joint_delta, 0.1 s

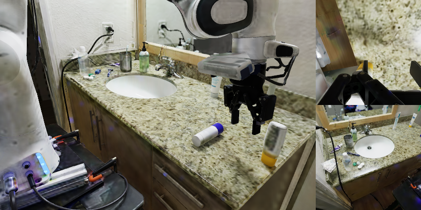R joints -18 13 -29 -122 -2 139 -22, 391 -438 97, -1 -15 -99, 40 91 -15, 67. Camera -98 -579 373, 66 61 -43, 68 -73 2

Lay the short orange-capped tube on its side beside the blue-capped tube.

R471425509363594704433505
